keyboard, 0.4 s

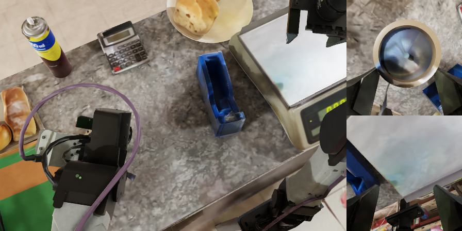R 308 599 422, 3 94 33, 99 0 -11, 86. L -137 649 171, -37 82 44, 25 -37 89, 86. Camera 825, 0 93 37, 100 0 0

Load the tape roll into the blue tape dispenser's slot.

R> r1 L> d82 r16 w64 i5 e3 l16 x41
